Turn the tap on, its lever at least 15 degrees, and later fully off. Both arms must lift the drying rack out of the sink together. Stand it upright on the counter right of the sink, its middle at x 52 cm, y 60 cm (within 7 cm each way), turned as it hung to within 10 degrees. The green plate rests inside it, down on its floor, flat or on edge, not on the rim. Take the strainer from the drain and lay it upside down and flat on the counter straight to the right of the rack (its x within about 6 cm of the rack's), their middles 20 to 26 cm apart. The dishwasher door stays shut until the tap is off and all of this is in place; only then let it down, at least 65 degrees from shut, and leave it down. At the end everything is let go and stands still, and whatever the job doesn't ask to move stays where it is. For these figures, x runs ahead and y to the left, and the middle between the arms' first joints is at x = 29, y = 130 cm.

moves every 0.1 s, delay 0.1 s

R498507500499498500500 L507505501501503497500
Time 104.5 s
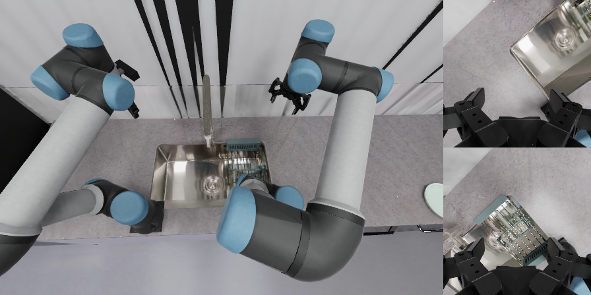C561 R564643374499600501577501437085 L415644371499600502578502437085

R496514499499496500500 L514510502503507494500
R492526498498492501500 L523517503504511490489
R490533498497491501500 L528521503505514488489
R488540497496489501493 L531524503505515487483
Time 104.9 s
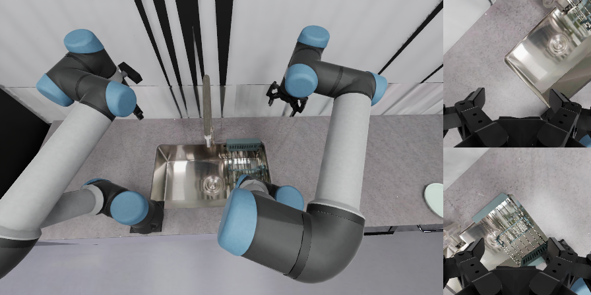C561 R563649374498600499581501441085 L420648372508599506571499430079

R488542497496489501493 L532524503506515487493
R488543496496488501491 L531524503506515487486
R488543497496488501500 L532524503506516487493
R488543496496488501494 L531524503505516487486
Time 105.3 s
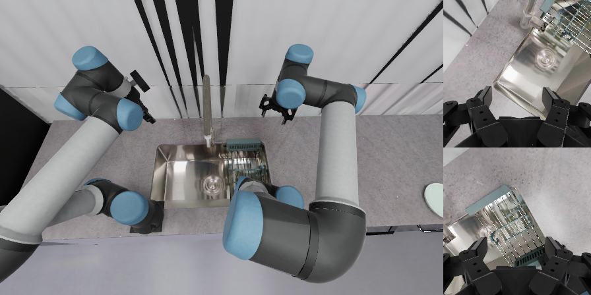C561 R559663373498600495588500453076 L432656374526596511556494417063

R488543496496488501500 L531525502505515487493
R488543496496488501494 L531525502505515487486
R487543496496488501500 L531525502505515487493
R487543496496488501494 L531525503505516487487
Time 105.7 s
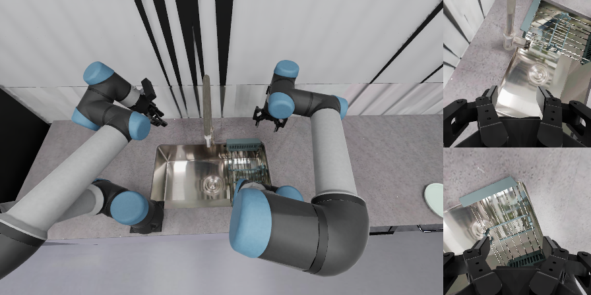C561 R555678373498600491594499467070 L444664376544589511537493407049

R487543495496488501500 L530526502505515487492
R488543495495488501494 L531527502505515487486
R488543495495488501500 L533528502505515487493
R488543496496488501495 L538534502505514489488
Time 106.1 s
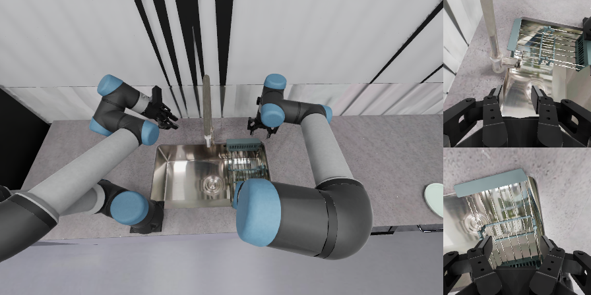C561 R550693372499599486598499482063 L456672377561579508518496402035

R488543495496488501500 L543540501504512490495
R489540495496489501495 L544544500502508494494
R489537495496490501500 L543545499501505496500
R492528495497492501500 L534537498
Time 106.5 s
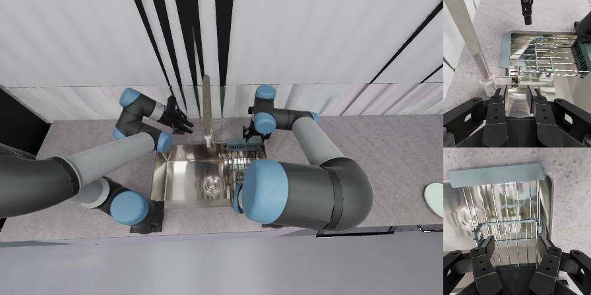C561 R546707371500598482600499496058 L471686379570571503504501400026

R494521495497494501500 L525529497
R497511496498497500500 L512515497
R498506496 L504509497
R499503496 L499503497
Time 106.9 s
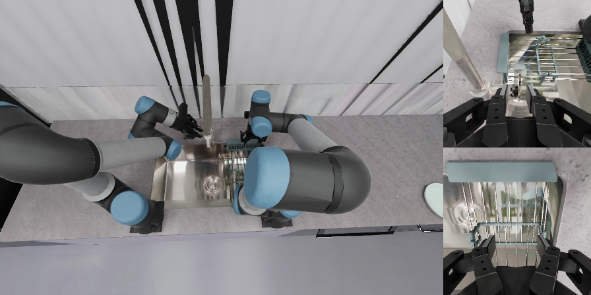C561 R545713371501598480600500502057 L480694379571570503503501400025

R499503496 L499503497
R499503497 L499503497
R499502497 L499503498
R500502498 L499502499
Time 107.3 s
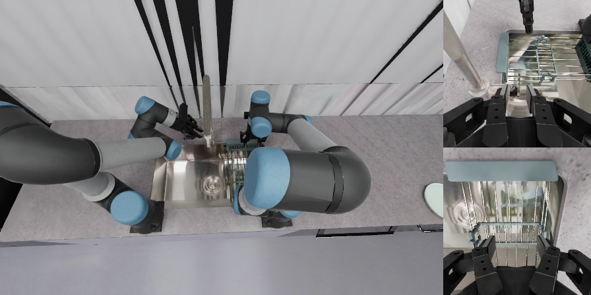C561 R544713371501598480600500502057 L480694379571570502503501400025

hold
hold
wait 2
L508509499
L517517498
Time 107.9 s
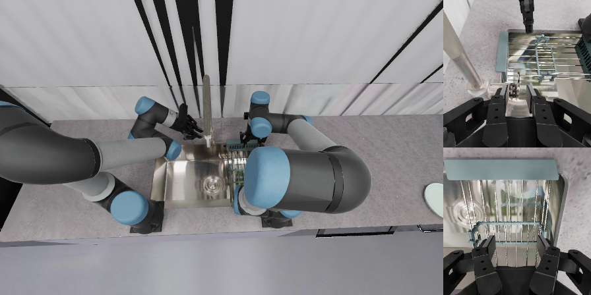C561 R544714370501598479600500503057 L480695379571571502503500400025

L525524497
L526525498
L520521495
L515516492502500500500
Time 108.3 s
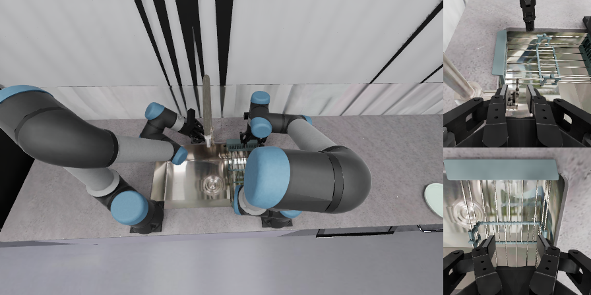C561 R544714370501598479600500503057 L488703378571571502503500400025

L507510490507500500500
L504508490511500500500
L500506492513500500500
L501506493513500500500
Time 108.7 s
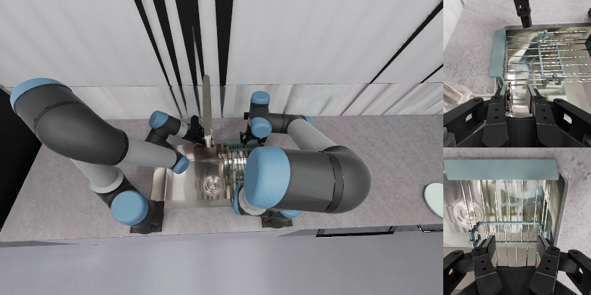C561 R544714370501598479600500503057 L491707375571570509502510401025

L501507495514500500500
L501507495514500500500
L500506495512500500500
L500504496510500500500
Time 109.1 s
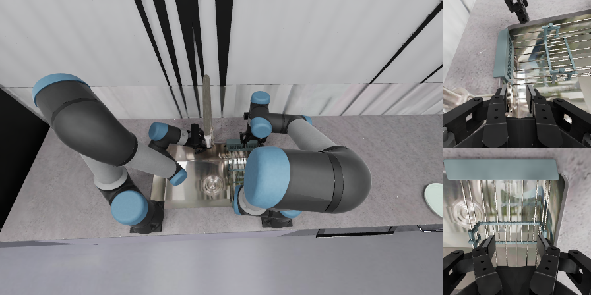C561 R544714370501598479600500503057 L491710373570568521503527404025

L501502497506500500500
hold
L501499503
L500498506
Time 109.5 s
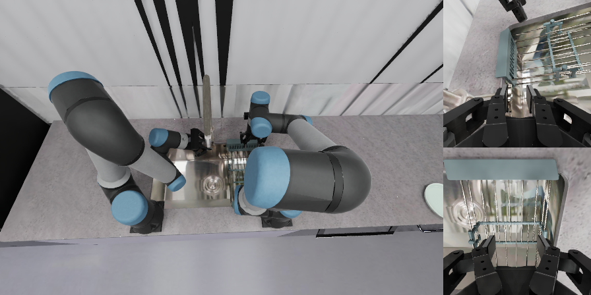C561 R544714370501598479600500503057 L491710372570567526503533406025

L500498505
L501498502
L501498501
L501498501
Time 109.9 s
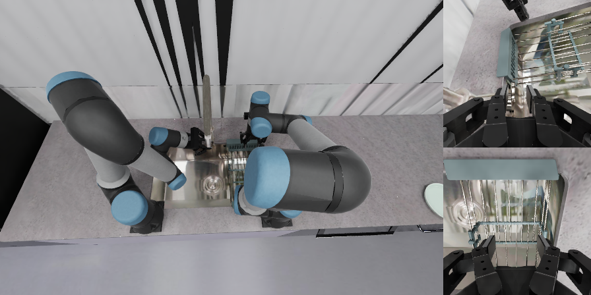C561 R544714370501598479600500503057 L491710373570567525502533406025

L501498501
L501498501
L501498501
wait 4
L500497508497500500500
L500494515495500500500
L500492516489500500500
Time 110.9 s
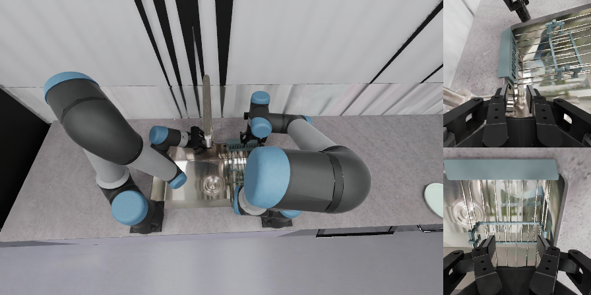C561 R544714370501598479600500503057 L491710373570567525502533406025

L500493511486500500500
L499493508483500500500
L499494508483500499500
L499495507486500499500
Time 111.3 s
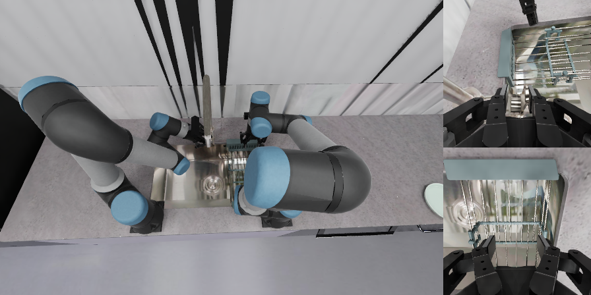C561 R544714370501598479600500503057 L491707379570570511502514401025

L500496505490500500500
L500498504494500500500
L499498504496500500500
L499500503
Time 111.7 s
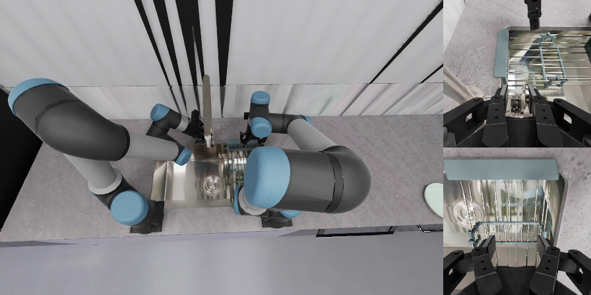C561 R544714370501598479600500503057 L491706380571571502502501400025

hold
hold
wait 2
L491491495
L482482489
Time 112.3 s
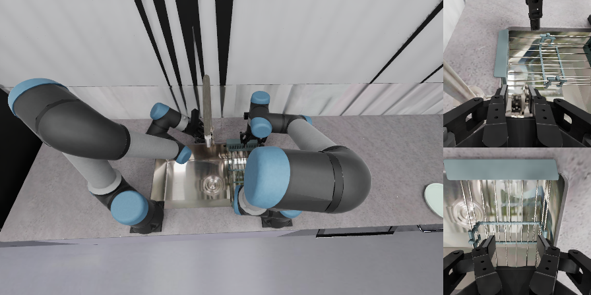C561 R544714370501598479600500503057 L490705381571571502502500400025

L478479480496496502500
L481483474493494503500
L493496472488490506500
L504507474486488507500
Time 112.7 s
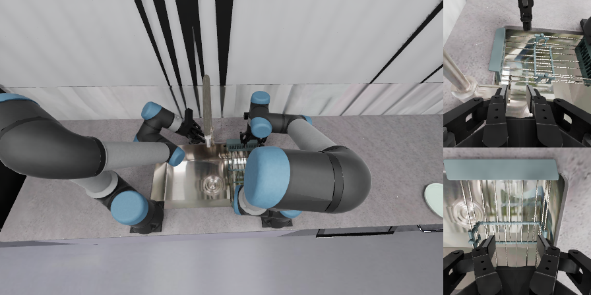C561 R544714370501598479600500503057 L484699375569572502506496400025

L512515476484486508500
L512515476484486507500
L511515475484487507500
L511515475484487507500
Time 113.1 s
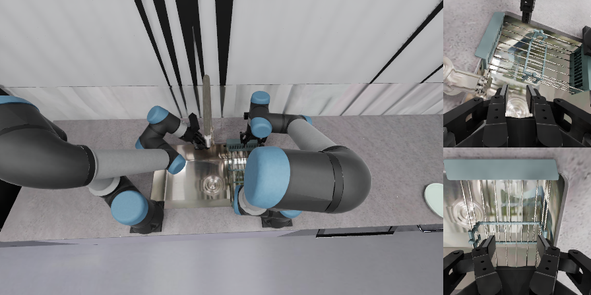C561 R544714370501598479600500503057 L488703366562578498526477406025

L511515475484487508500
L511515475483487508500
L511516475483487508500
L511516475484486508500
